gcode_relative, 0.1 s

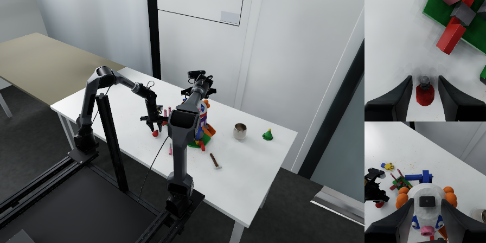R 405 -99 284, 52 44 -73, 65 -76 1, 41. L 309 100 25, -2 -17 -98, 38 -91 15, 40. Camera -458 -636 948, 63 45 -63, 59 -81 1

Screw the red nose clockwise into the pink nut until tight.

T1 G91 G1 X0.0 Y0.0 Z0.0 A0.0 B0.0 C0.0 S40.7
T2 G91 G1 X-0.3 Y0.0 Z-1.2 A0.0 B0.0 C0.0 S35.8
